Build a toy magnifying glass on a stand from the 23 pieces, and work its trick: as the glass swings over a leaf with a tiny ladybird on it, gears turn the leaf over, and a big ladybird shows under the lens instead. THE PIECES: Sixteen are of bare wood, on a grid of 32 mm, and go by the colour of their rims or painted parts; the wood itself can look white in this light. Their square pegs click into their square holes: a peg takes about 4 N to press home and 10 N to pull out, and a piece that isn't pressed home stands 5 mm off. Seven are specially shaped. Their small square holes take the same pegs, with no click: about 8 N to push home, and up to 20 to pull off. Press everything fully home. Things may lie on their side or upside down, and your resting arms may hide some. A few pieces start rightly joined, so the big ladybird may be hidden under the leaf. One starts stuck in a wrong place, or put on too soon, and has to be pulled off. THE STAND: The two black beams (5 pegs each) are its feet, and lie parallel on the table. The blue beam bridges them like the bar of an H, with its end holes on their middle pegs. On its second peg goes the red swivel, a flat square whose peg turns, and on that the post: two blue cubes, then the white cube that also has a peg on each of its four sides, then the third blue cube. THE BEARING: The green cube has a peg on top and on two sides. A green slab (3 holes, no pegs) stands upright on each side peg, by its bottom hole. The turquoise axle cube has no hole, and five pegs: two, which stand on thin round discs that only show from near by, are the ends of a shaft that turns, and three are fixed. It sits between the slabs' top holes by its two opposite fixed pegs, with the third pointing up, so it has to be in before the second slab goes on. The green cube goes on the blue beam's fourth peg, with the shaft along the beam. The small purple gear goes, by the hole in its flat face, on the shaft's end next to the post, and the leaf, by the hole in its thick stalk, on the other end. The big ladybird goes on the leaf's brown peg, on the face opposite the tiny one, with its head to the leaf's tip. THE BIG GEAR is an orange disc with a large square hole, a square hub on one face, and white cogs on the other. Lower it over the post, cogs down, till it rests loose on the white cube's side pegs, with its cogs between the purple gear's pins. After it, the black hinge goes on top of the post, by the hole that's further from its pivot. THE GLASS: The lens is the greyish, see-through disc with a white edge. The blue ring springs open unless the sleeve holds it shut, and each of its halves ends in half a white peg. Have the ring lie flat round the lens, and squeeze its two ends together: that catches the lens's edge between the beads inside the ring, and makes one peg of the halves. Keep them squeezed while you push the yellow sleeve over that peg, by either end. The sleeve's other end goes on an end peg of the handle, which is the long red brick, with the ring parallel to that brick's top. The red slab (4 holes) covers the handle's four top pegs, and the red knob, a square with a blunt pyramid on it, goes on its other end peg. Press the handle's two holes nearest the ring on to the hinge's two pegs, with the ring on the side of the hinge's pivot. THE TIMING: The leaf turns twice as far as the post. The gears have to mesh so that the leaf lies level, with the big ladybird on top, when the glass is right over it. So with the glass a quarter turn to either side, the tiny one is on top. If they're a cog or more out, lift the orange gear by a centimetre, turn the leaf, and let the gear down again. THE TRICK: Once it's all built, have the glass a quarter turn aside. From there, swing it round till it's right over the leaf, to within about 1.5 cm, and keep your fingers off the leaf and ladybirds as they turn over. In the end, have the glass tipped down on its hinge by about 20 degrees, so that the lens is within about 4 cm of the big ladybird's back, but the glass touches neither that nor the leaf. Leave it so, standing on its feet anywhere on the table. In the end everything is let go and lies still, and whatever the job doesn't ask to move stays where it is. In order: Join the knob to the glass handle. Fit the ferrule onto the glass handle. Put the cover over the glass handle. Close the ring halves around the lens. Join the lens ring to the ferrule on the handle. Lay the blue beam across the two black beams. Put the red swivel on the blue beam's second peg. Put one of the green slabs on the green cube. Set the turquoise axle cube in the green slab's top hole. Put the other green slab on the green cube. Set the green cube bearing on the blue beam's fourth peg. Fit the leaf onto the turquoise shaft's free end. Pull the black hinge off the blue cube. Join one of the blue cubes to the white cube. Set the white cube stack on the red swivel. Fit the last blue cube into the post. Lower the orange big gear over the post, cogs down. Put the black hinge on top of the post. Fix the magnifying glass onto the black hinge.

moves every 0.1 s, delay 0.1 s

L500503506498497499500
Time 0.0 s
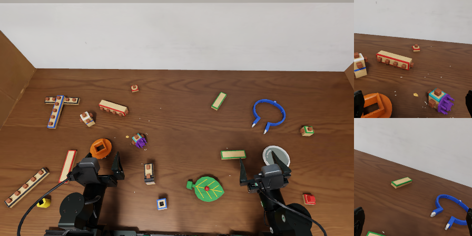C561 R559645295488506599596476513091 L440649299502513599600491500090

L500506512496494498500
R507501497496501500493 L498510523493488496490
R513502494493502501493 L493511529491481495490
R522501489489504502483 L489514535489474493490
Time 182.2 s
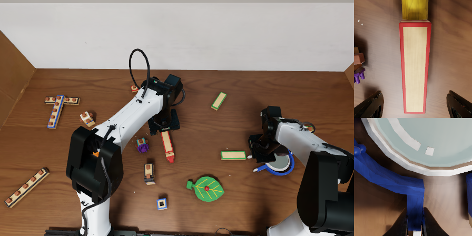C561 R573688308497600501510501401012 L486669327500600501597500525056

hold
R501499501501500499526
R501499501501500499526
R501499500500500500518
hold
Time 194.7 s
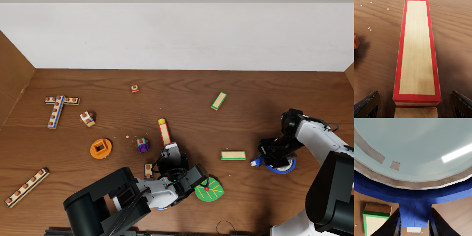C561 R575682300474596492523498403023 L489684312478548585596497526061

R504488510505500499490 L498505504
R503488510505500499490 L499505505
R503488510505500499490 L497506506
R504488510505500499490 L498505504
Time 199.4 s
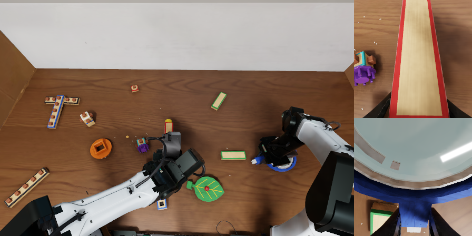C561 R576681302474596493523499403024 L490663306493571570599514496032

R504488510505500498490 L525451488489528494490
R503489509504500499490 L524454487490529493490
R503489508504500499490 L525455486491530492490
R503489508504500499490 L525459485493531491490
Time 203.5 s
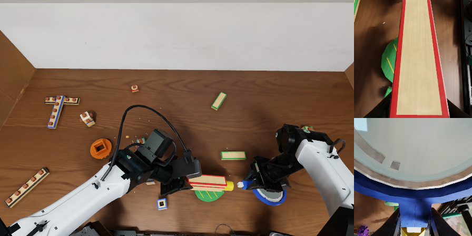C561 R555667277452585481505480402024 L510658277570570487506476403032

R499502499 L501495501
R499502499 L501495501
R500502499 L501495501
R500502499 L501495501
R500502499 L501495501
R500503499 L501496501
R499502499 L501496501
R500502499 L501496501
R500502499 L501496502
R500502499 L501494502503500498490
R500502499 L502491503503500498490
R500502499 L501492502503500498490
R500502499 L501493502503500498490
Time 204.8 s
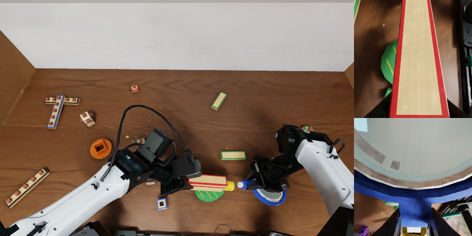C561 R555667277452585481505480402024 L510657277571570487505476403032

L501496502501500499490
L500500501
hold
hold
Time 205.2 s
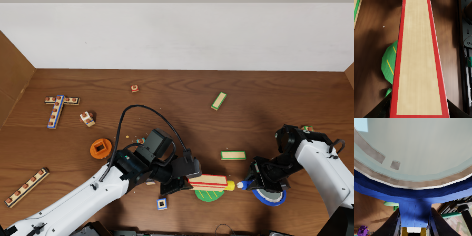C561 R555667277452585480505480402024 L510657277571569487505477403032

hold
hold
hold
hold
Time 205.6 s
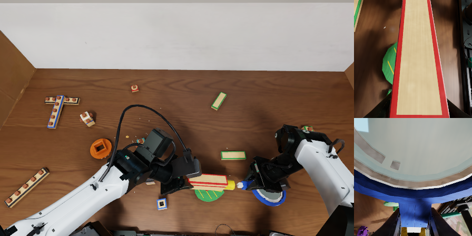C561 R555667277451585480505480402024 L510656277571569487505477403032

hold
R498498507502500500490
R497495512503500499490
R497494512503500499490
R497494511503500499490
R497494512503500499490
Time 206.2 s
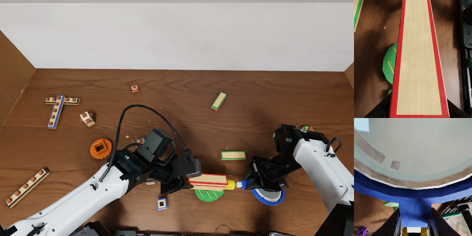C561 R554668277452585480505479402024 L510656277571569488505477403032

R496494508
R496495505
R496495502503501500490
R496495499
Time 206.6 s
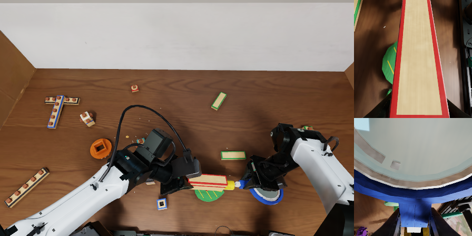C561 R553668278452585479505479402024 L510657277571569487505477403032

R496495497
R496495498
R495495500
R496495500
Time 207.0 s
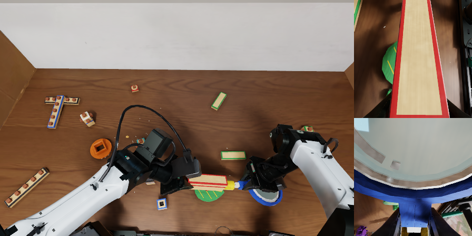C561 R552667277452585480505479402024 L510657277571569487505477403032

R496495500
R498495501
R498496501
R499496501
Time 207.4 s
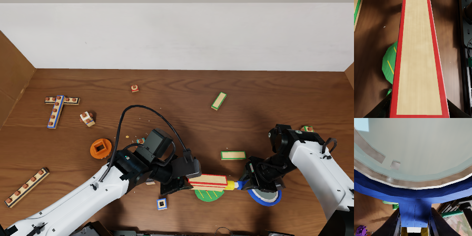C561 R551667277452585480505479402024 L510657277571569487505477403032

R499496501
R499496501
R499496501
R499496501
R499496500
R499498500
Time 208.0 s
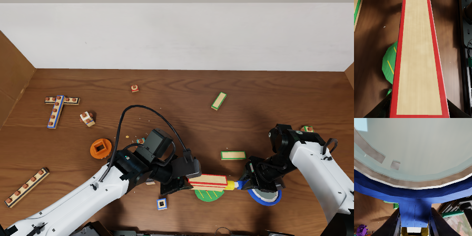C561 R551667277452585481505480402024 L510657277571569487505477403032

hold
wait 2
R499500499499500500490
R498501499498500500490
R498501499
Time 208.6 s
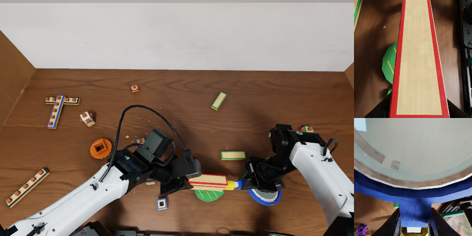C561 R551666277452586481505481402024 L510657277571569487505477403032

hold
hold
R499501499
R498501499
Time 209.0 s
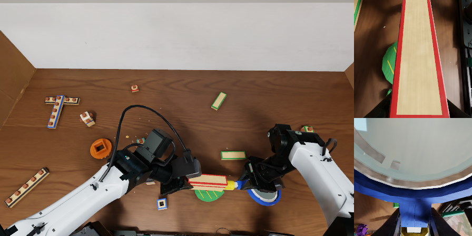C561 R550666277452586481504481402024 L510657277571569487505477403032

R497501499
R498501499
hold
hold
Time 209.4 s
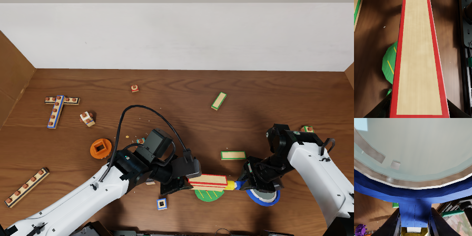C561 R549666277452585480505480402024 L510657277571569487505477403032

hold
R496499500499499499490
R492498500499499498490
R474487500498501508490 L511492501502502495490
R458476500498504519490 L522483503505505490490
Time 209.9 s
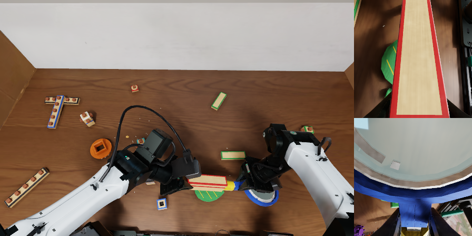C561 R548667276453586479506479402024 L510657277571569487505477403032

R446463501498506530490 L531474504507508485490
R437452501498506538490 L539466504509510481490
R426441501497506548490 L545459502510512477490
R415430499495507557490 L551451499511515474490
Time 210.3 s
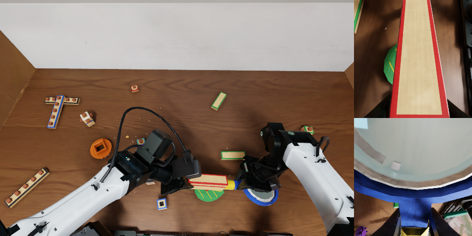C561 R547666277455587481503480402024 L511658278573568489504480402032

R413430497494507558490 L549451497509515475490
R411431494493507560490 L547450495508515477490
R409431493492507561490 L544449493507514478490
R407430493492507562490 L543449493506514478490
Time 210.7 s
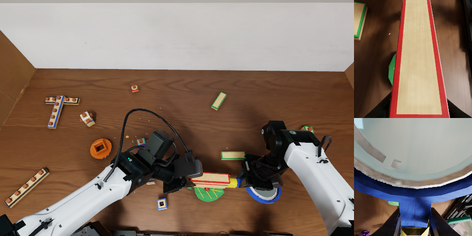C561 R549666278459590483502482402024 L512659279574566490503483402032

R428452493493505547490 L528462494502509486490
R450473493495502531490 L513475495498504494490
R471487494496501518490 L501484495495501500490
R492500496498499505490 L490494496494497506490
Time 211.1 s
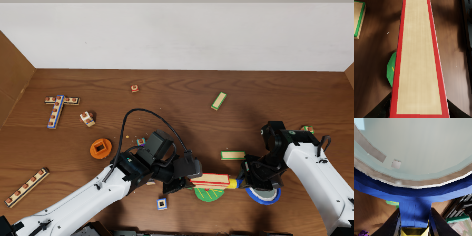C561 R548666277458589481503481402023 L512658278574567489503481402032

R495500499499499504490 L495495499496498505490
R496500500499499503490 L498497501498499503490
R498499502 L501497502
R498499502 L501498501
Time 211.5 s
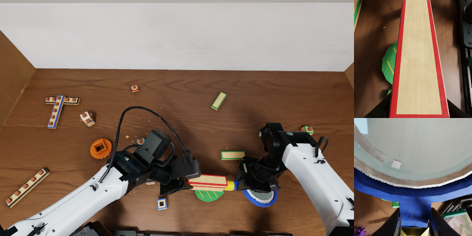C561 R546666276455587480503479402023 L510657277572568487504478403032

R499499502 L501497501
R499499502 L501498501
R499499502 L501498501
R499499502 L501498501
R499499502 L501498501
R499499502 L502497501
R500498502 L502498502
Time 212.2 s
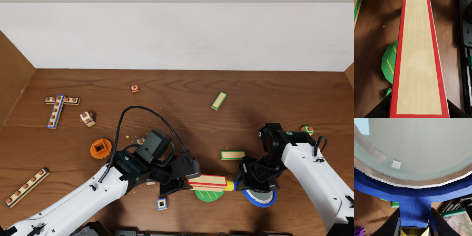C561 R546666276454586479504478403023 L510657277571569487505477403032

R500498502 L502499502
R500499502 L502499502
R500499502 L502499502
R501499503 L502499502500499500526
R501499502 L502499502500499500526
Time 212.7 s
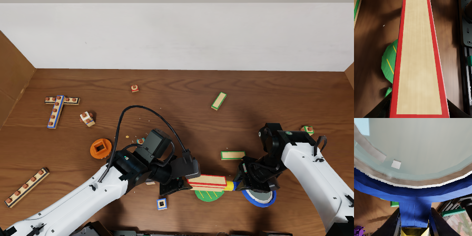C561 R546666276454586479504478403023 L509657277571569487505477403034

R501498502 L502499502500499500521
R500498502 L502499502
R500498502 L502499502
R500498502 L502499502
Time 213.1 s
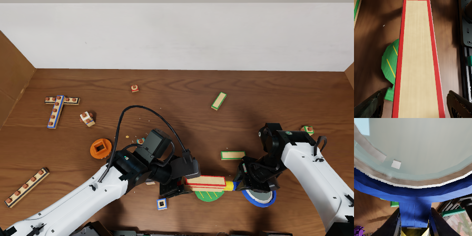C561 R546666276454586479504478403023 L509657277571569487505477403056

R501498502 L502499503
R501498502 L501499503
R500498502 L501499503
R500498502 L501499503
R500498502 L502499503
R501498502 L502499502
R501498502 L502499503
R500498502 L501499503
R500498502 L501499503
R500498502 L501499503
R501498502 L501499502
R501498502 L501500502
R500498502 L501500502
R500498502 L493491503
R500498502 L485483503502499499500
